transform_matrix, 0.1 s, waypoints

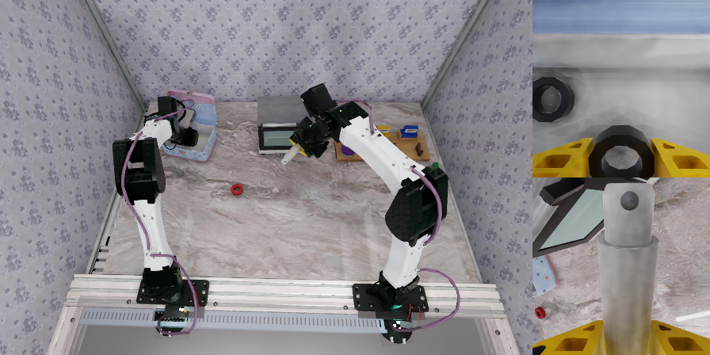R 384 -51 198, 34 35 -87, -51 -71 -49, 24. L 536 343 40, 51 -8 -86, -19 -98 -2, 31. Camera -167 13 906, 53 4 -85, 3 -100 -2
right matrix: 0.792 -0.505 0.342 0.384 -0.607 -0.711 0.355 -0.051 0.064 -0.489 -0.870 0.198; gripper: 0.024
left matrix: 0.840 -0.194 0.506 0.536 -0.176 -0.981 -0.084 0.343 0.513 -0.019 -0.858 0.040; gripper: 0.031

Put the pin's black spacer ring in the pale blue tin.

right matrix: 0.798 -0.502 0.334 0.384 -0.600 -0.716 0.357 -0.050 0.060 -0.485 -0.873 0.199; gripper: 0.012
left matrix: 0.845 -0.213 0.491 0.538 -0.183 -0.977 -0.108 0.340 0.503 0.001 -0.864 0.029; gripper: 0.020
